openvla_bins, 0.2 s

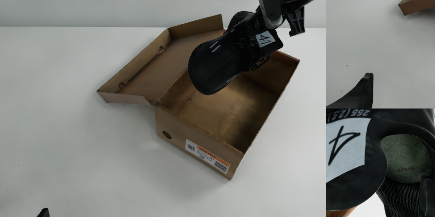R 212 -205 576, -27 5 96, -27 -96 -3, 8. L -244 168 441, 17 -46 87, 98 11 -13, 100. Camera 581, 2 -61 -79

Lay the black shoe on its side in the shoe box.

128 132 136 124 128 128 0 129 123 131 128 128 128 255
